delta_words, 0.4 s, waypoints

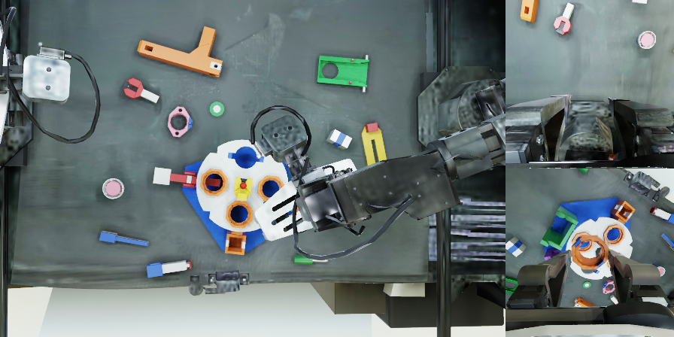R 94 658 -36, -15 99 -7, -87 -16 -46, 47. L -287 610 115, 9 100 0, 1 0 -100, 39. Camera 852, 6 100 3, 100 -6 0

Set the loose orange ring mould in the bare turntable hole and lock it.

R left 46 down 25 away 47 tipaway 3 ccw 7 tipright 5 close 44 L right 0 tipaway 0 open 1
